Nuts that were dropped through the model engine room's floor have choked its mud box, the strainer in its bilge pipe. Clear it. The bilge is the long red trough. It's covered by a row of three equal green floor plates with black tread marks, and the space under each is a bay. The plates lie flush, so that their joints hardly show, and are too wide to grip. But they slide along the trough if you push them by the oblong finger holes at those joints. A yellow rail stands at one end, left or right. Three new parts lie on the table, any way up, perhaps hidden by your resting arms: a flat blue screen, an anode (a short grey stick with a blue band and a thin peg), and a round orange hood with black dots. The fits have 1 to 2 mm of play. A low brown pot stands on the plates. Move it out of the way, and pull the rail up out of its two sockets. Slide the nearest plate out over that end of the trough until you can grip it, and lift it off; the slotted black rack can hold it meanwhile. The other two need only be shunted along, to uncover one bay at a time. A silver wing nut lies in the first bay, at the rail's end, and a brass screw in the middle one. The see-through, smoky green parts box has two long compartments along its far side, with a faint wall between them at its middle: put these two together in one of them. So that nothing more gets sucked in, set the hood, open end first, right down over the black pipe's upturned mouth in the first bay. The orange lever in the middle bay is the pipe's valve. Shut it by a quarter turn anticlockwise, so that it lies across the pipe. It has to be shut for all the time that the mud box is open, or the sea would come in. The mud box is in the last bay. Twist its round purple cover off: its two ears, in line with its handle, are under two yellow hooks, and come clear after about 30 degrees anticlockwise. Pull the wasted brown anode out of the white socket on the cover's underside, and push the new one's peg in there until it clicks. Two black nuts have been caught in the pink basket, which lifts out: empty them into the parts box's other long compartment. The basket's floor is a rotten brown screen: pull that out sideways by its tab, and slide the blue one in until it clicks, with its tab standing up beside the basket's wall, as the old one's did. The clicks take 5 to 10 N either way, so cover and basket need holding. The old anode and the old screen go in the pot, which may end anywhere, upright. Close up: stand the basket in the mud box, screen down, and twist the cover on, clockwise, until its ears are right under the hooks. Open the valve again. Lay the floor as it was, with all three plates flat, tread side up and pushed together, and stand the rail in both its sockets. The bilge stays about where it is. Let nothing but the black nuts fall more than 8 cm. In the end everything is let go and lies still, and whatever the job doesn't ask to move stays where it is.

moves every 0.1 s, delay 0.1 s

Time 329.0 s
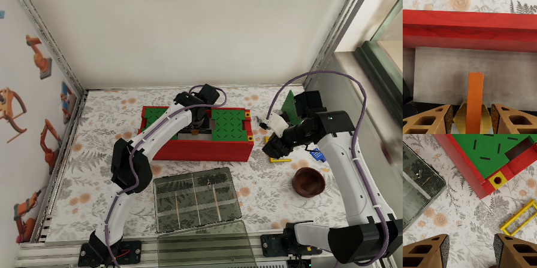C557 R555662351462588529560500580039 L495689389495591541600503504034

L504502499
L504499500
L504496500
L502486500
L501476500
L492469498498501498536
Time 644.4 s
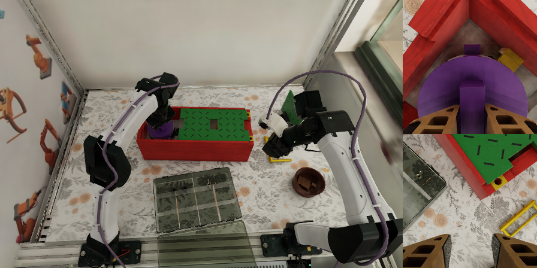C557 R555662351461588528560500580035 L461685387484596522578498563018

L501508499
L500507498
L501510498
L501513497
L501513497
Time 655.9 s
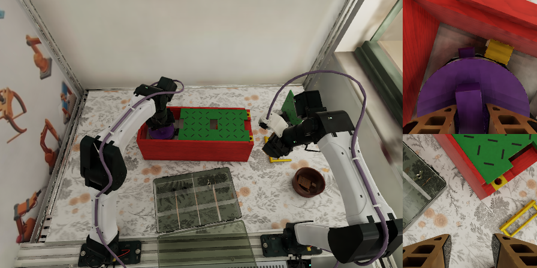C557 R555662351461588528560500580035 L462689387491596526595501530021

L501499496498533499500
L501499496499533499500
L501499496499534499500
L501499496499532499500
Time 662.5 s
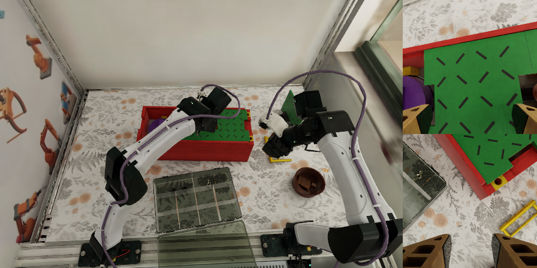C557 R555662351461588528560500580035 L499673385489578562597522490070

L518496506511494493500
L516494506510495493500
L514494507510495493500
L512494506509495494500
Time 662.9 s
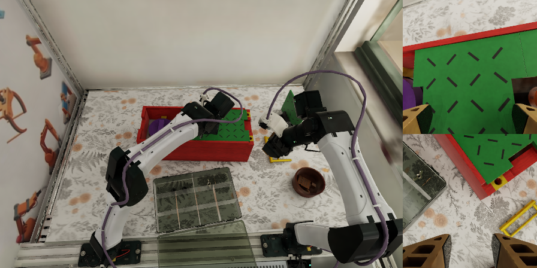C557 R555662351461588528560500580035 L501676385489576564597522491070

L511490506508495494500
L511487505508496494500
L511487505508496494500
L511487505508496494500
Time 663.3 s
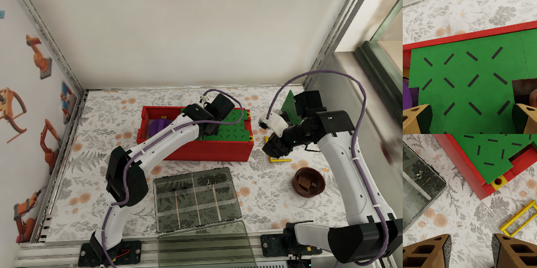C557 R555662351461588528560500580035 L501677385488575565597521492070

L510488504507496494500
L510488504507496494500
L510488504507496495500
L510488504507496495500
L510488504507496495500
L510488504507497495500
L510488504507497495500
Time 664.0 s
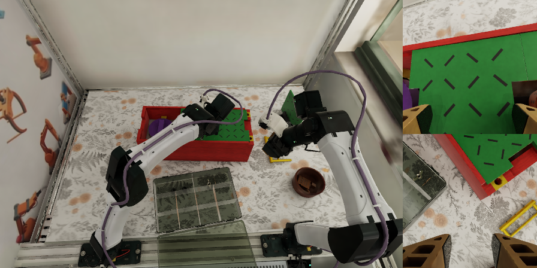C557 R555662351461588528560500580035 L501677385488575565597521493070

L510489504506497495500
L508490504505497495500
L507490504505497495500
L507490504505498496500
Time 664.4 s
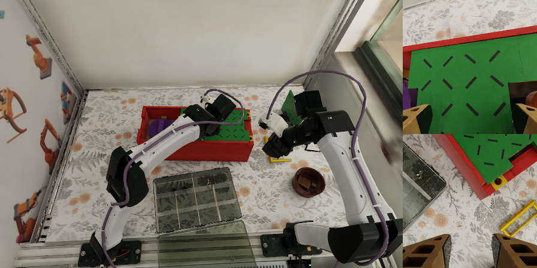C557 R555662351461588528560500580035 L502676385488574566598521494070

L507490504505498496500
L507490504505498496500
L507490504505498496500
L507490504505498496500
L507490504505498496500
L507491504504498496500
L505492503503498497500
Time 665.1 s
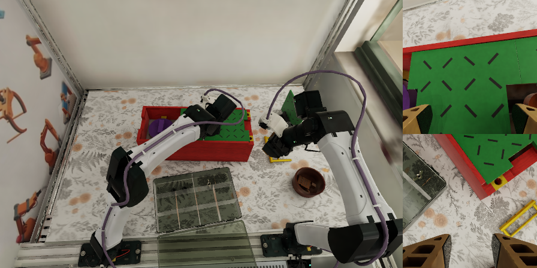C557 R555662351461588528560500580035 L503676386489573567598520495070

L504494503502499497500
L502497502
L502498502
L502499501
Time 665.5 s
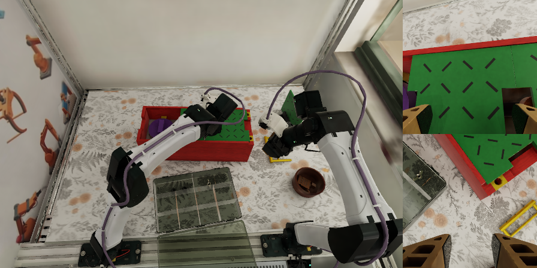C557 R555662351461588528560500580035 L503674386489572569598518496070

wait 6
L501501501
L501504501
L501509501
L500514501
L499516500
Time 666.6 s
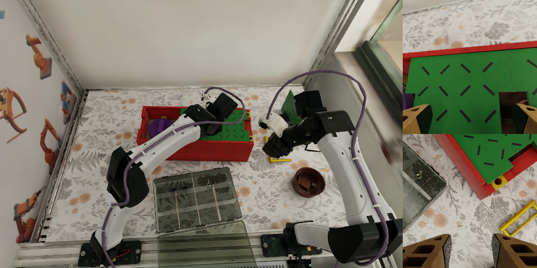C557 R555662351461588528560500580035 L504674387491571570599516497070

L498516499
L498514499
L498515499
L498515498
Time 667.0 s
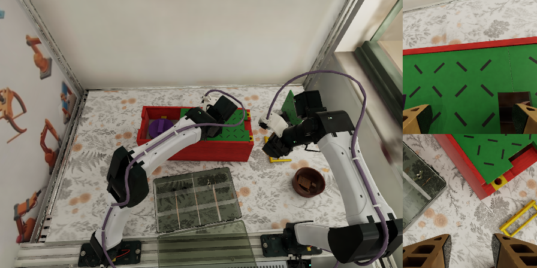C557 R555662351461588528560500580035 L505677387490571570599516497070

L498512498
L497512498
L496512497
L496512496498500503500
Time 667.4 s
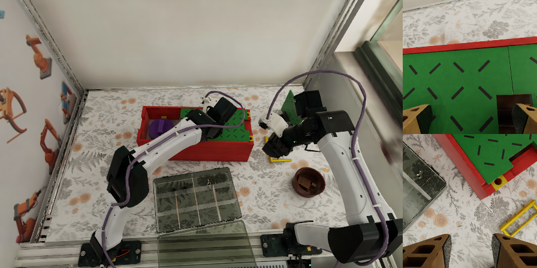C557 R555662351461588528560500580035 L505679388491570571599515498070

L495512494497501503500
L495512494496501504500
L495512494496501504500
L495512493496501504500
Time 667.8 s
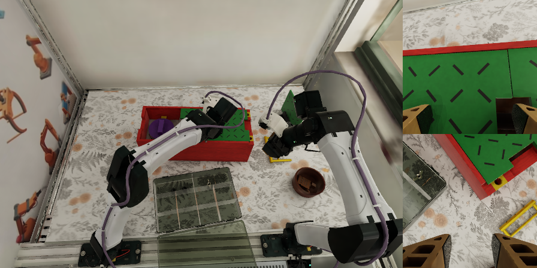C557 R555662351461588528560500580035 L505678388491569572599514499070

L495512493496501504500
L494512493496501504500
L494512493496501504500
L494512493496501504500
L495512493496501504500
L494512493496501504500
L495512493496501504500
L495512493496501504500
L495512493496501503500
L495512493496501503500
L495512493496502504500
L495512493495502504500
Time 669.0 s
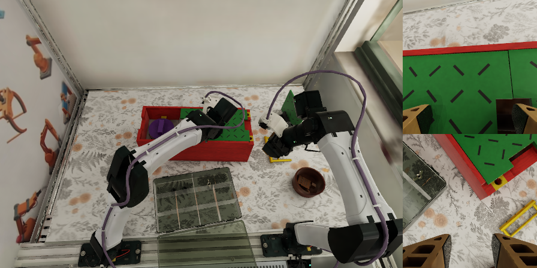C557 R555662351461588528560500580035 L505678389490569572599514500070

L495512493495502504500
L493512493495502504500
L491512493495502504500
L487512493495502504500
L482512493495502504500
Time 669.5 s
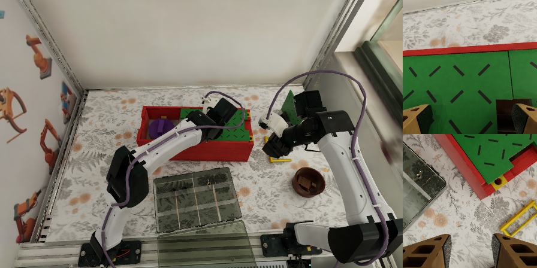C557 R555662351461588528560500580035 L505679389491568573599514500070

L478512493494502504500
L475511493494503505500
L469510495493503505500
L466510495493503505500
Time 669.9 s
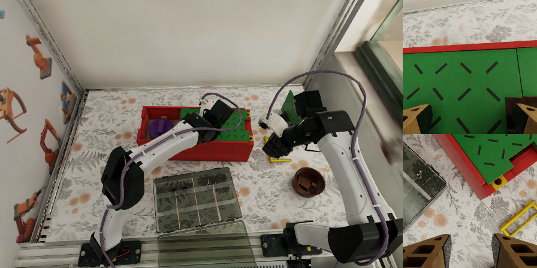C557 R555662351461588528560500580035 L502680388491568573599513500070

L461505496494503504500
L454505496494503504500
L448505497494503504500
L446504499495503503500
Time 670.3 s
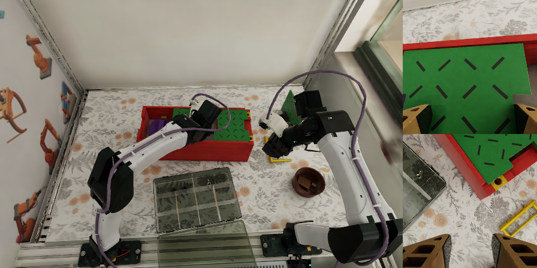C557 R555662351461588528560500580035 L492680388490569572599515500070

L460504499495503503500
L464504498496504502500
L468503498496504502500
L468503496496503501500
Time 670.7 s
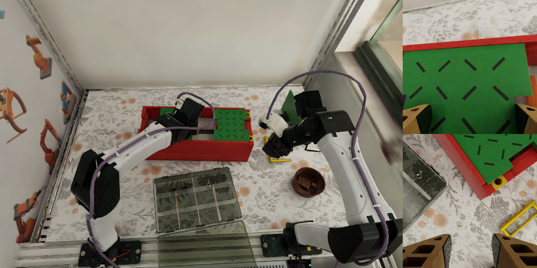C557 R555662351461588528560500580035 L480681388489569572599516499070

L468503497496502501500
L473502496496503501500
L476503495496503501500
L479503495496503501500
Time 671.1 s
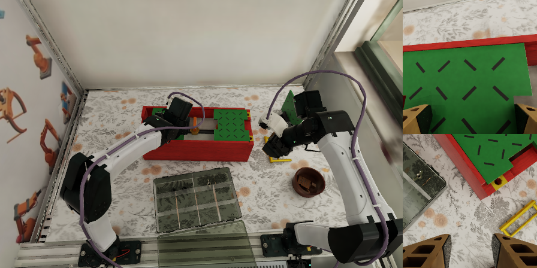C557 R555662351461588528560500580035 L473681389489569571599516499070

L481503495497503501500
L483502495497502500500
L482502495497502501500
L482502495497502501500
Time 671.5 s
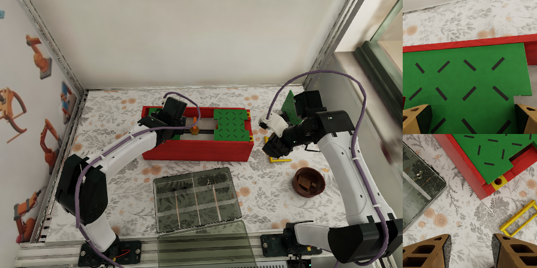C557 R555662351461588528560500580035 L470681389490569571599516499070

L482503495497502501500
L484502495497502501500
L487502494496502500500
L489502494496502500500
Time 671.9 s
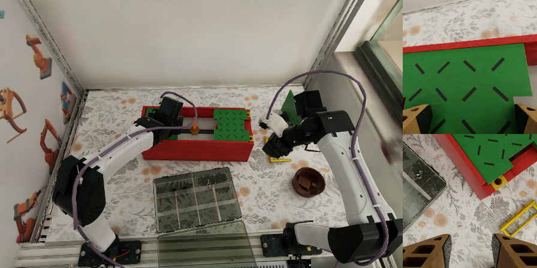C557 R555662351461588528560500580035 L468681389490569571599517498070

L490502494497501500500
L490502494497501500500
L490502494497501500500
L490502494497501500500
L490502494497501500500
L490502494497501500500
L492503494497501501500
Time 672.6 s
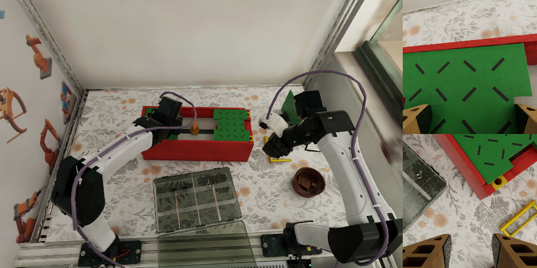C557 R555662351461588528560500580035 L467681389490570571599516498070

L495503495497501501500
L495503495497501501500
L496503495497500502500
L495503495497500502500
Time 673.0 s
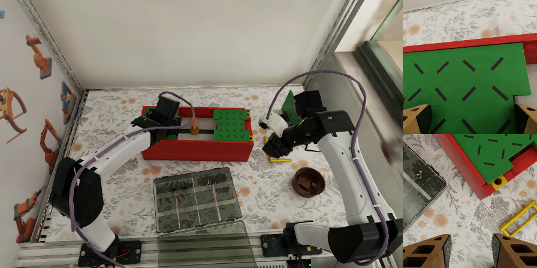C557 R555662351461588528560500580035 L466681389492570571599515497070

L495503495497500502500
L495503495497500502500
L495503495497500502500
L495503495497500502500
L495503495497500502500
L496502495
L496502496
L496502496
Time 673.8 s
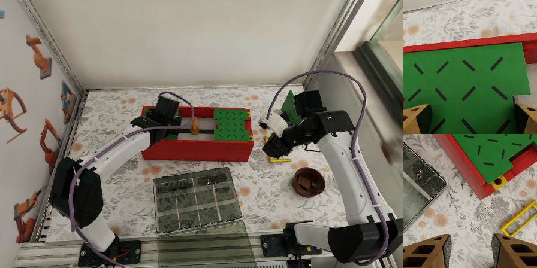C557 R555662351461588528560500580035 L466680389492570571599515497070

L496502496
L496502496
L496502496
L496501496
L496502497
L496502497
L497502498
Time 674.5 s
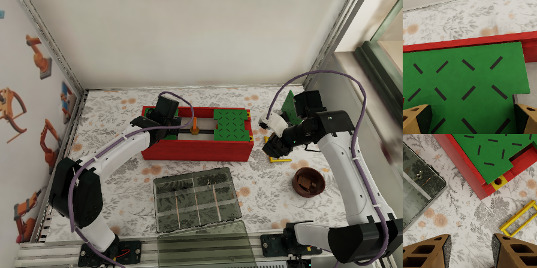C557 R555662351461588528560500580035 L466680389492571570599515496070

L496502498
L496502498
L498501499499499502523
L500500500499499502523
L502500501500499501512
